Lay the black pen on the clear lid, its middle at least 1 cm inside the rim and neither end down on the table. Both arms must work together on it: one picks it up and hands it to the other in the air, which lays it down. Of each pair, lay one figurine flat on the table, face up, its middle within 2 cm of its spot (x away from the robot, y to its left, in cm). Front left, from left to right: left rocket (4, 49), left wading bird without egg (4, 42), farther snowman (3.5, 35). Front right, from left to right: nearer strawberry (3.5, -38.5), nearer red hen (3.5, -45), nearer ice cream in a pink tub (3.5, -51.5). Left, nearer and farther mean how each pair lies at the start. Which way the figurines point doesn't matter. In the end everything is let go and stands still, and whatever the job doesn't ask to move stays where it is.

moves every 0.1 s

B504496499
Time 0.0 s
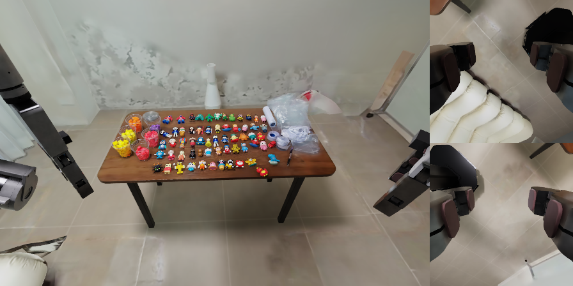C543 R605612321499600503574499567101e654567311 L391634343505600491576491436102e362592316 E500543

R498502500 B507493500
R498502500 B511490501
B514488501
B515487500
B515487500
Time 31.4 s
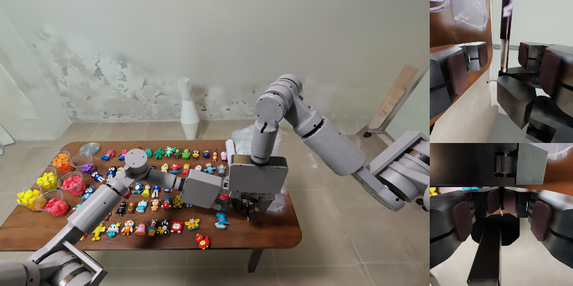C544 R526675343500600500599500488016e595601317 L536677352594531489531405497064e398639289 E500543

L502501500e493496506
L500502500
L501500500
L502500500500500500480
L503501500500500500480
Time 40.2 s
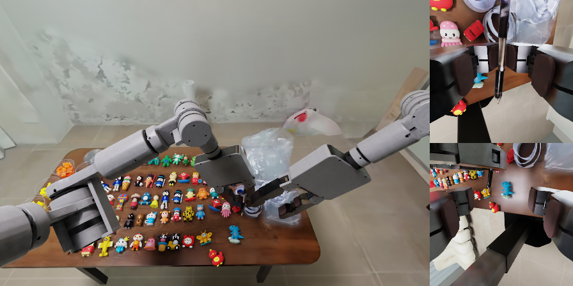C543 R542650336446584505584554492101e665594294 L529674354542591496590458490014e417601316 E500543

B515514500
B515514500
B514513500
B514513500
B514513500
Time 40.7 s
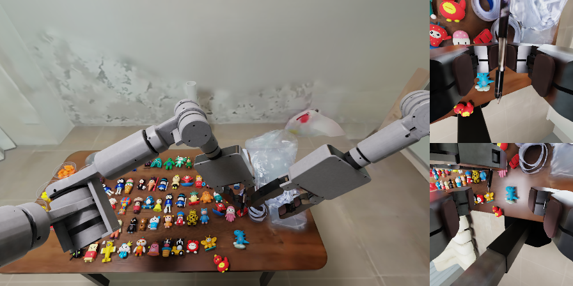C542 R546650338446584505584554492101e669594296 L533674355542591496590458491014e421601318 E500543

B515513500
B515513500
B515513500
B515513500
B515513500
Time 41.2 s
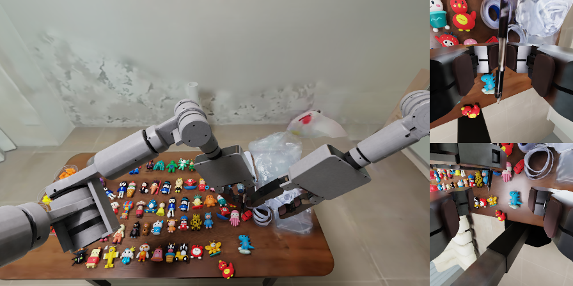C543 R544651336446584506584554491101e667594293 L531674353542591495590458490014e419601317 E500543

B515514500
B515514500
B515514500
B514513500
B514513500
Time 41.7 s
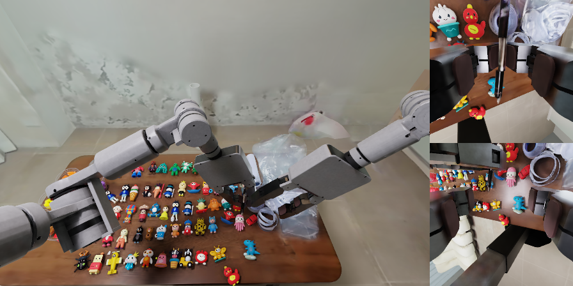C542 R544651338446584506584554491101e666595295 L531675356542591495590458490014e418602319 E500543

B514513500
B515513500
B515513500
B515513500
B515513500
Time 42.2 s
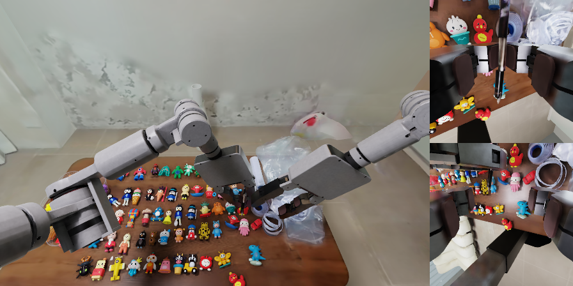C543 R542648337446584505584554491101e665592295 L529672355542591496590458490014e417599318 E500543

B515513500
B515514500
B515514500
B514514500
B514513500
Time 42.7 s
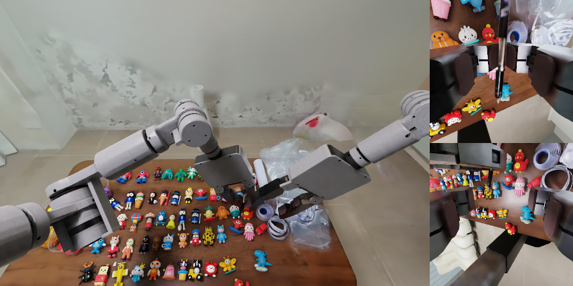C543 R541646336446584506584554491101e664590292 L529670353542591495590458490014e416597317 E500543

B514513500
B515513500
B515513500
B515513500
B515513500
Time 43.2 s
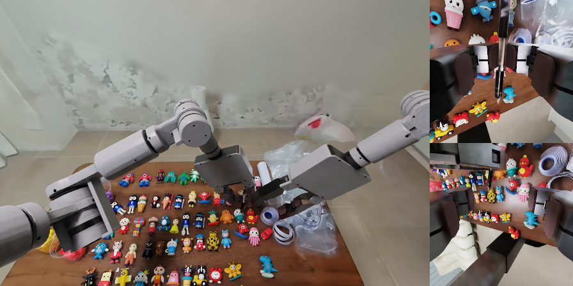C542 R544651335446584506584554490101e666595291 L531675353542591495590458489014e419602317 E500543

B515513500
B515513500
B515513500
B515514500
B514514500
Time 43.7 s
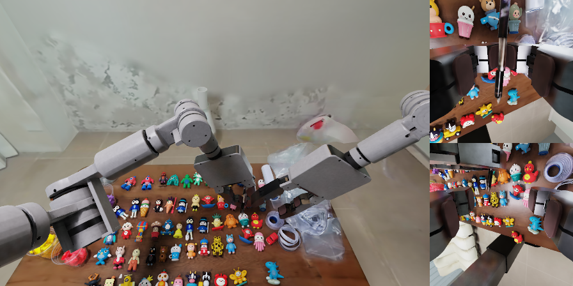C544 R541652335446584505584554492101e664596294 L528676352542591496590458491014e417603314 E500543

B514514501
B514513501
B511510500
B508506500
B504503500
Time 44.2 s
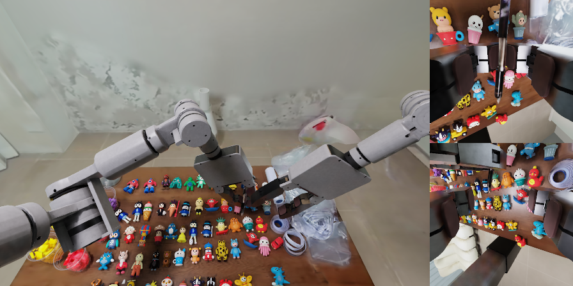C543 R538648339446584506584554490101e659592294 L525672357542591495590458489014e412599322 E500543

hold
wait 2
L496501504e500498501
L482506517501500502500e495498502
L463511533503500505500e489497504
L443515548505500506500e481496505
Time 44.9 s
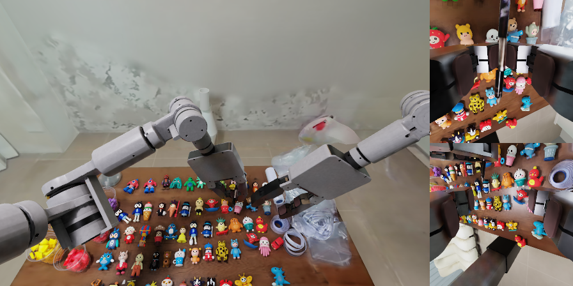C543 R538648339446584506584554490101e659592294 L514675366538593498592462487014e409598323 E500543

L426517557506501507500e475496506
L409518561505501509500e472494506
L394516561504500510500e469492506
L384513556504500511500e465491505
L375510549503501511500e463490504
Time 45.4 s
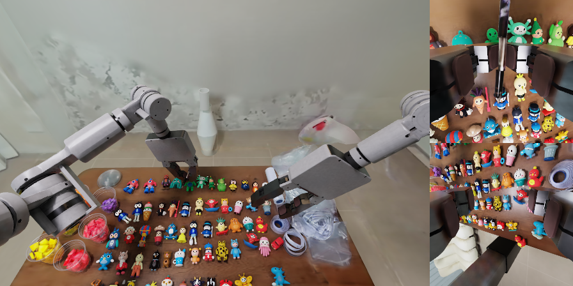C543 R538648339446584506584554490101e659592294 L460684397520598505596481481014e392595325 E500543

L373506539501502510500e464489503
L374503528500501510500e464488501
L380499516499501509500e465488500
L388496506498502507500e467488499
L401495499497502505500e471488498
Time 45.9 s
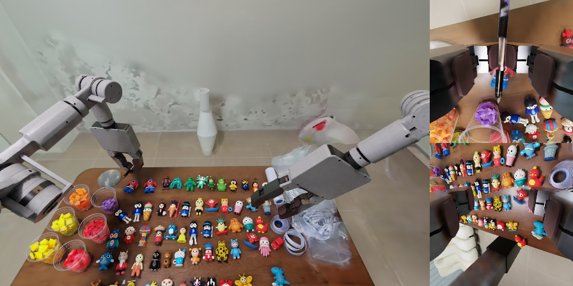C543 R538648339446584506584554490101e659592294 L397685408504600503597497476014e374589326 E500543

L413494494497501504500e475489497
L433494492498501503500e479492497
L452496492498500502500e485494497
L473498495e492495499
L490498498e496498500
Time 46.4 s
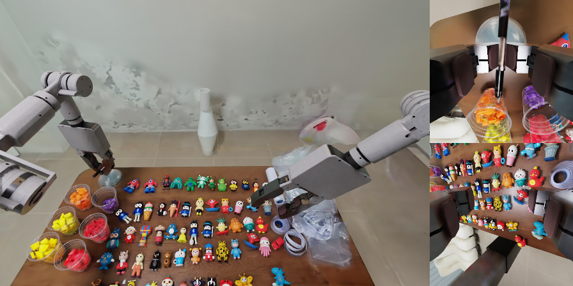C543 R538648339446584506584554490101e659592294 L369683405500600500597500475014e366585325 E500543

L498499500
hold
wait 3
L501503502
L501506505
L501506506
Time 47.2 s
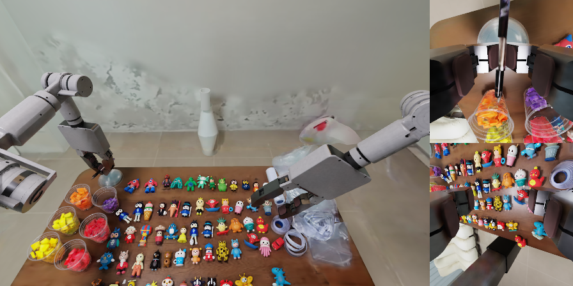C543 R538648339446584506584554490101e659592294 L369684406500600500597500475014e367584325 E500543

L501506507
L501504504
L501505501
L500507500
L500507500
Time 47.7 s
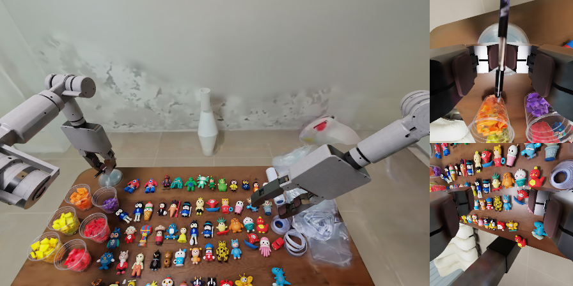C543 R538648339446584506584554490101e659592294 L369687409500600500597500475014e369582327 E500543

L500507500
L500506500
L500505499
L500504499
L500504499
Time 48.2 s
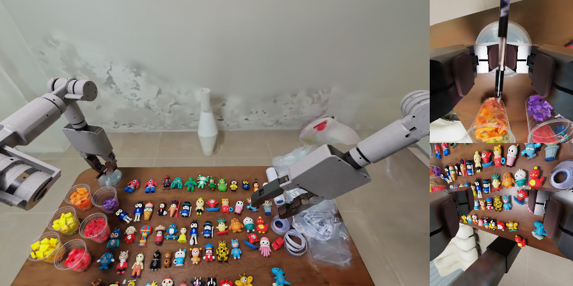C543 R538648339446584506584554490101e659592294 L369690408500600500597500475014e369583327 E500543

L500504500
L500504500
L500504500
L500503500
L500503499
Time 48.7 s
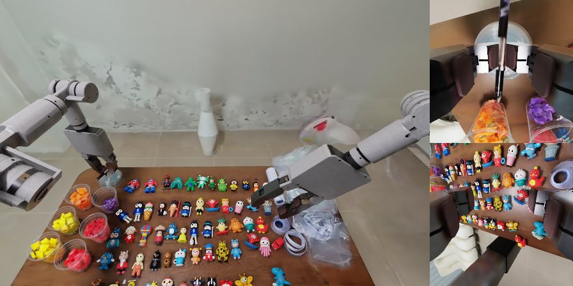C543 R538648339446584506584554490101e659592294 L369691408500600500597500475014e370584327 E500543

L500503499
L500502500
L500502500
L500502500
L500502500
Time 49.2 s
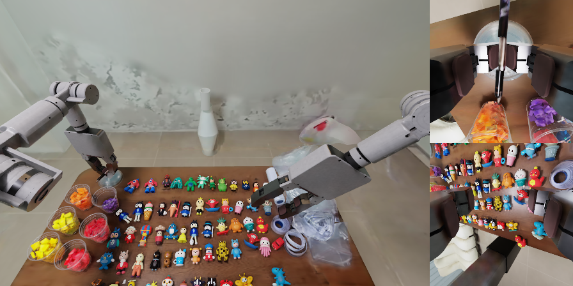C543 R538648339446584506584554490101e659592294 L369693408500600500597500475014e370584326 E500543

L500502500
L500503500
L500503499
L500502499
L500502500
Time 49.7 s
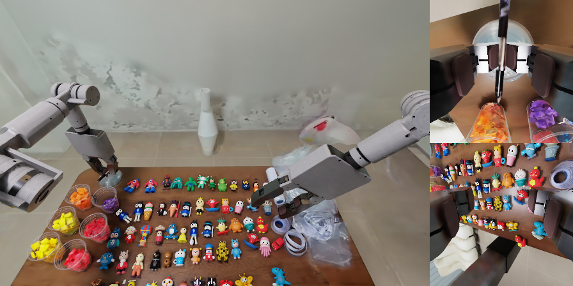C543 R538648339446584506584554490101e659592294 L369694408500600500597500475014e370584326 E500543

hold
hold
hold
hold
L500499500500500500506
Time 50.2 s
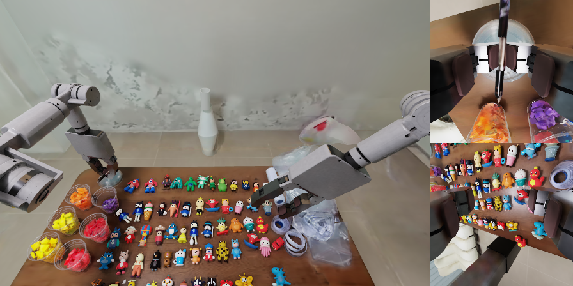C543 R538648339446584506584554490101e659592294 L369694408500600500597500475016e370584326 E500543

L500499500500500500506
L500498500500500500507
L500498500500500500505
L499498500500500500507
L499498500500500500505
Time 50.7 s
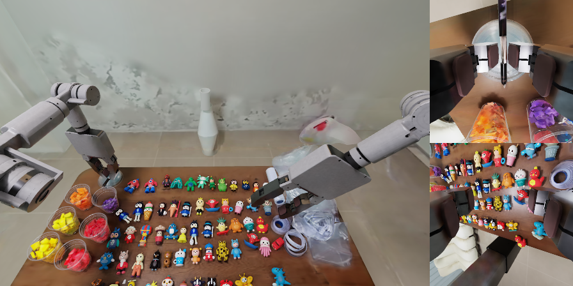C543 R538648339446584506584554490101e659592294 L370694408500600500597500475027e370584326 E500543

L500497500
L500495500
L500484500
L500473500
L500463501
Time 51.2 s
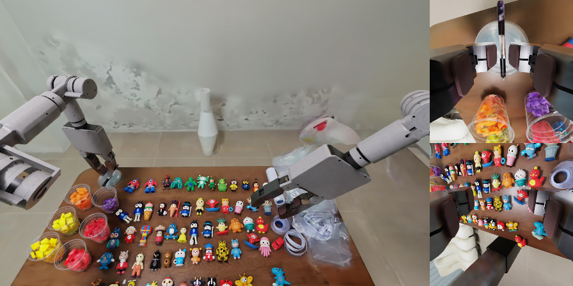C543 R538648339446584506584554490101e659592294 L370685407500600499597500474030e369582327 E500543

L500456501
L500461501500500500540
L500468502500500500540
L500482501500500500540
L500495501501500500530
